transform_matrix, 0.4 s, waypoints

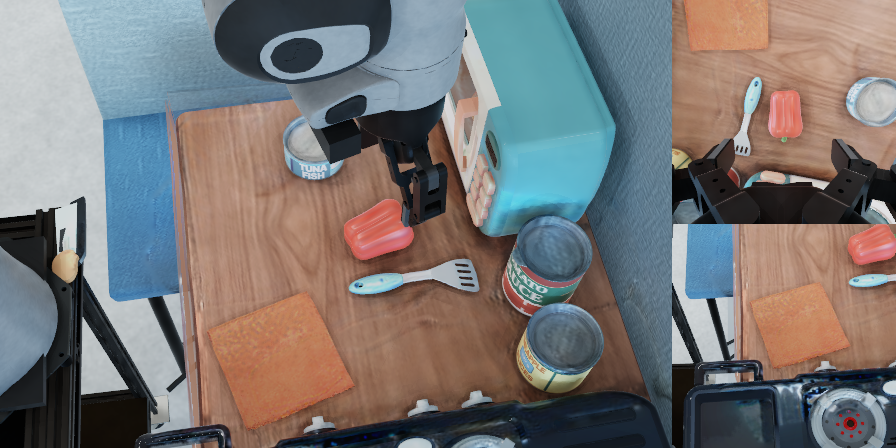R 395 47 116, 1 -1 -100, -26 97 -1, 85. Camera 279 -365 790, 8 48 -87, 99 -16 0
matrix: -0.967 -0.256 0.010 0.395 -0.256 0.967 -0.012 0.047 -0.007 -0.015 -1.000 0.116; gripper: 0.085

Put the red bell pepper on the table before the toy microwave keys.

matrix: -0.967 -0.256 0.005 0.388 -0.256 0.967 0.003 0.048 -0.006 0.002 -1.000 0.127
